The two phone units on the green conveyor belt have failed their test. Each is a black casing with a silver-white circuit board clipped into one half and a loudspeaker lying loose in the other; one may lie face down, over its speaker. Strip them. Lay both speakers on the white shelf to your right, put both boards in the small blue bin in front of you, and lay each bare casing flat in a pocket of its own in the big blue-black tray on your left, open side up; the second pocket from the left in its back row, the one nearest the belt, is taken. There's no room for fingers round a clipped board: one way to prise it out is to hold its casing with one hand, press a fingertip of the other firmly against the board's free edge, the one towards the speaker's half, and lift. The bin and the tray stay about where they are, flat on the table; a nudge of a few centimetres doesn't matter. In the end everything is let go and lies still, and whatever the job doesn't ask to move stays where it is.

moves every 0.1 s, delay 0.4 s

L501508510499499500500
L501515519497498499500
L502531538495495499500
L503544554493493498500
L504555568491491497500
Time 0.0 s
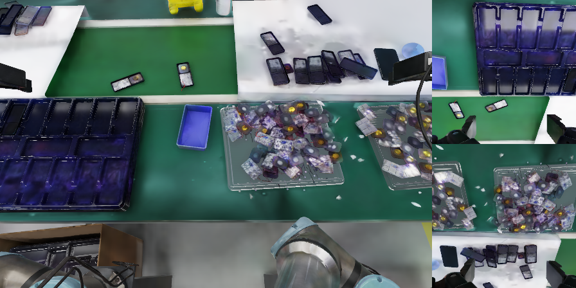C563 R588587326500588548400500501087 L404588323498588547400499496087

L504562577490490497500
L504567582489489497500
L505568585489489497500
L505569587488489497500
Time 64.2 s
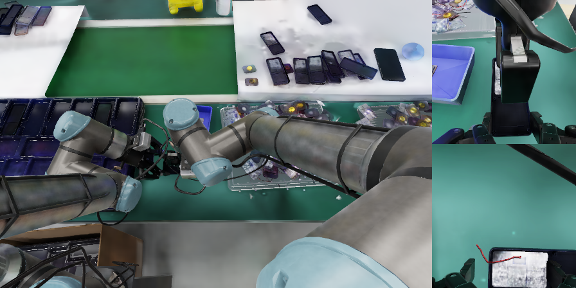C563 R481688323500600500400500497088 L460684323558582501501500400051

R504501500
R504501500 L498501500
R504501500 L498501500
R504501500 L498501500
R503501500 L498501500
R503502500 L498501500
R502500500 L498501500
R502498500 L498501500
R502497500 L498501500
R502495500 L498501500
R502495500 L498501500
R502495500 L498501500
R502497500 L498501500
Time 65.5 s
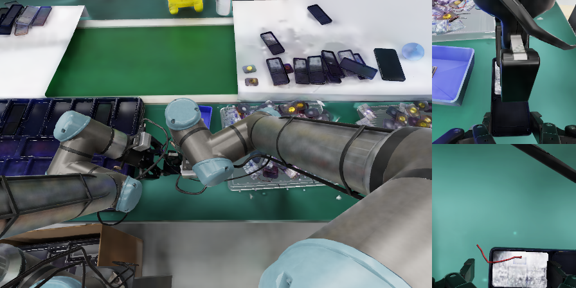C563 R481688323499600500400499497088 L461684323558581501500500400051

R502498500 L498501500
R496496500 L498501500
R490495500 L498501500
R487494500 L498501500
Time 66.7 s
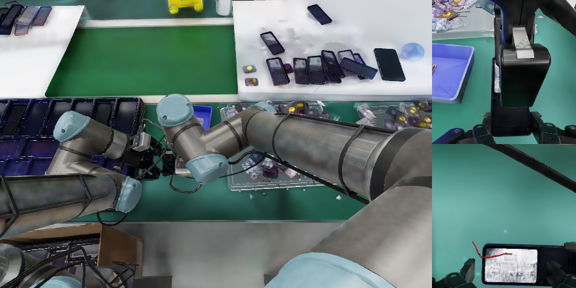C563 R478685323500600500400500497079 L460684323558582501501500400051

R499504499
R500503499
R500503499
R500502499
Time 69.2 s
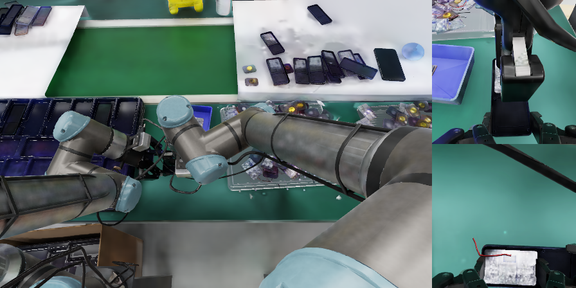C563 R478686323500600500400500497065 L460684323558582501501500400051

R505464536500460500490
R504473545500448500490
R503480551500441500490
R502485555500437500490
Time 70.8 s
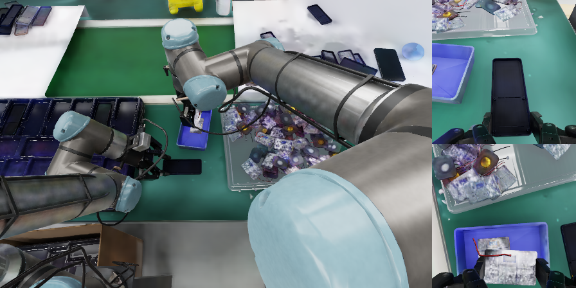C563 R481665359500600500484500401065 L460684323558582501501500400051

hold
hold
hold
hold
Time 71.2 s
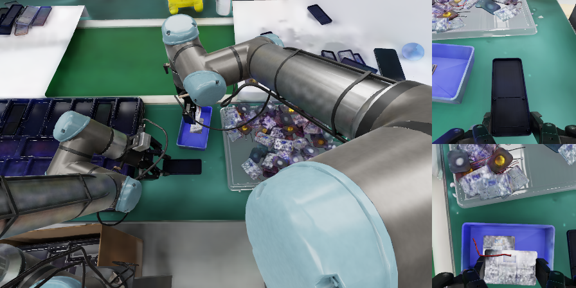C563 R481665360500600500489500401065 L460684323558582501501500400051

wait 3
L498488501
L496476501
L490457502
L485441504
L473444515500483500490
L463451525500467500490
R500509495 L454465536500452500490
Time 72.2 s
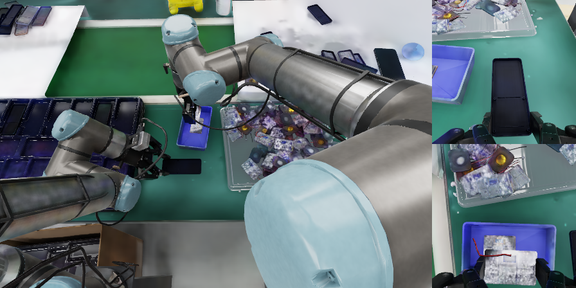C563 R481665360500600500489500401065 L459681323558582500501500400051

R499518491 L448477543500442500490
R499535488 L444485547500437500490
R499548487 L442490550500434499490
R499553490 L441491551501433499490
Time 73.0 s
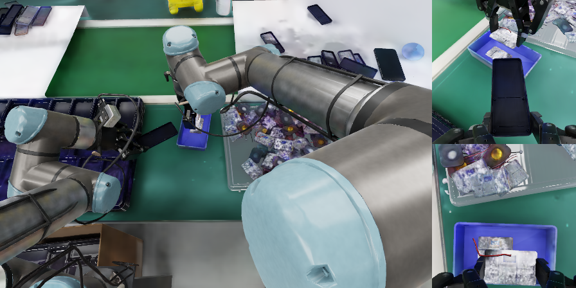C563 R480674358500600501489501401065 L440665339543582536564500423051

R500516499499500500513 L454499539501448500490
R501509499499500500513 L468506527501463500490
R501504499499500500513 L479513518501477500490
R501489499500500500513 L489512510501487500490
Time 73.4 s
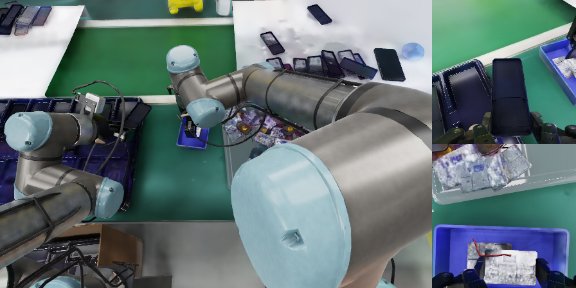C563 R480684357500600500489500401065 L425664351517582554595500469051

R501475499 L495509506501494500490
R507450497 L498506503
R513428496 L499503501
R523421493 L499502500
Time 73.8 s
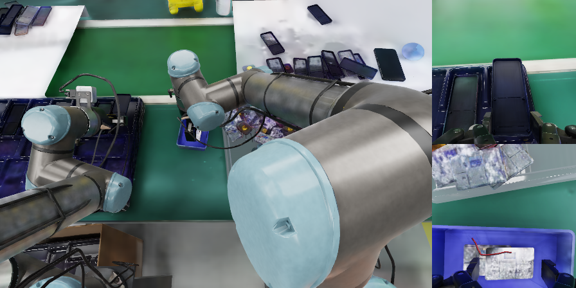C563 R480685357500600500489500401078 L418666357501582557600500498051

R530420490
R530434490
R527448490
R519466493
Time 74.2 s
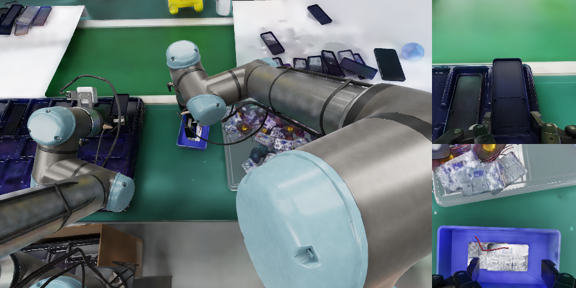C563 R482673356500600500489500401078 L417667358500582558600500500051

R512480496
R507490497
R504495498
R502498499
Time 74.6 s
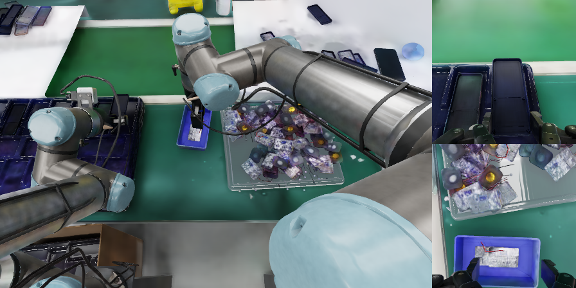C563 R489658354500600500489500401078 L417667357499582558600500501051

R502499499
hold
hold
hold
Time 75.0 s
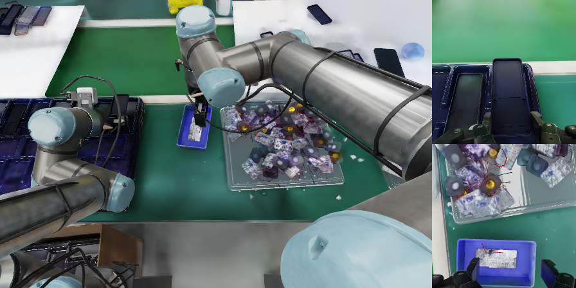C563 R490656353500600500489500401078 L417667357499582558600500501051

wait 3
L500508500497500500490
L501516501495500500490
L501521501494500500490
L500524501495500500490
L500523501497500500490
L500521501
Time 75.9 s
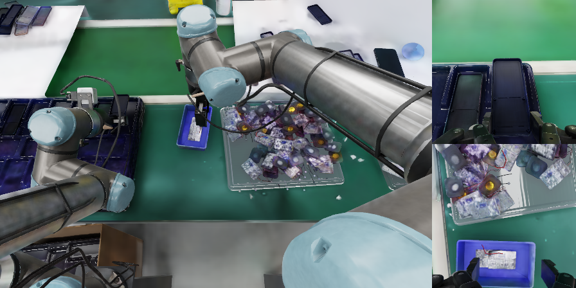C563 R490655353500600500489500401078 L417668357500582557600500500051

L500515501
L499511500
L499506499499500500514
L499503499499500500509
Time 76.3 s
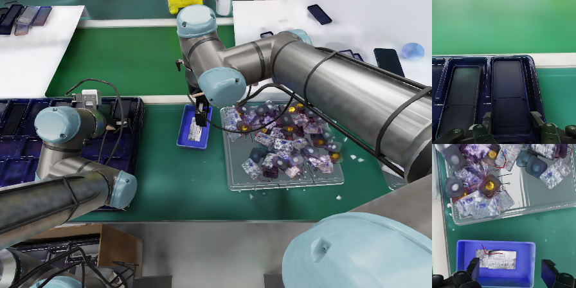C563 R490655353500600500489500401078 L417673358500584554600500500051

L499501499499500500509
L499501499500500500509
L500491499500500500507
L500482497
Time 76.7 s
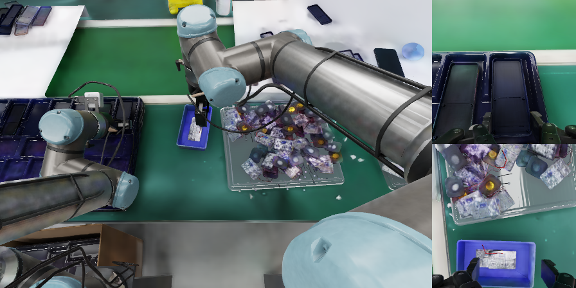C563 R490655353500600500489500401078 L417675358500584554600500500051

L500465494
L500452492
L501446491
L500445491
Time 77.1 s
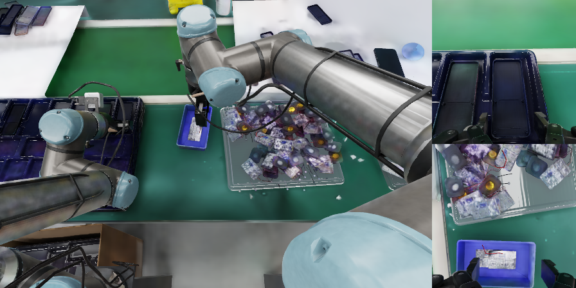C563 R490655353500600500489500401078 L417675357500585553600500500060

L500454493
L500463494
L500475496
L500484498
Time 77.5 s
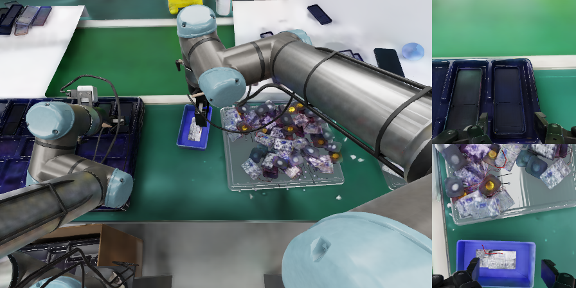C563 R490655353500600500489500401078 L417664355500585553600500500060

L500491499
L500495500
L501497500
L501498501
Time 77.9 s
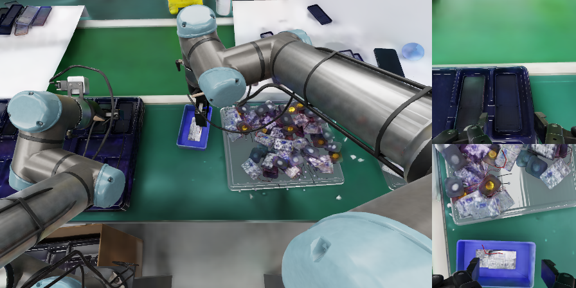C563 R490655353500600500489500401078 L417656354500585553600500500060

hold
hold
hold
hold
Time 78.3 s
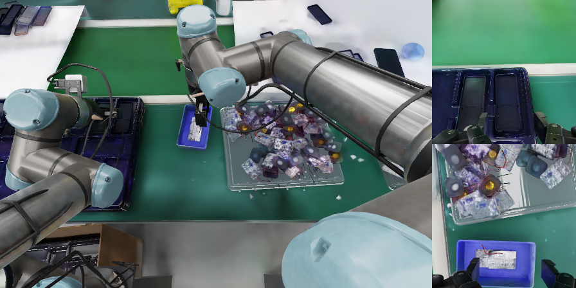C563 R490655353500600500489500401078 L417655354500585553600500500060

hold
hold
hold
hold
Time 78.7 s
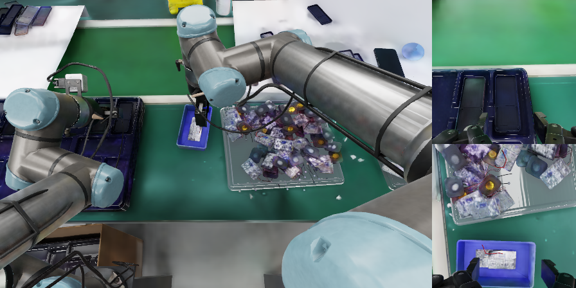C563 R490655353500600500489500401078 L417654354500585553600500500060

hold
hold
hold
hold
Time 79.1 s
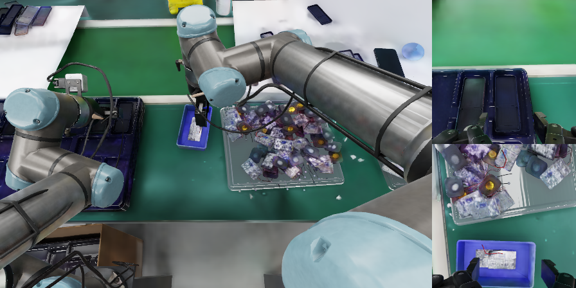C563 R490655353500600500489500401078 L417654354500585553600500500060

hold
hold
hold
hold
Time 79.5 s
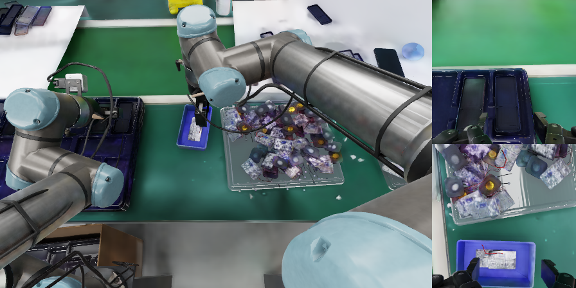C563 R490655353500600500489500401078 L417654354500585553600500500060

done
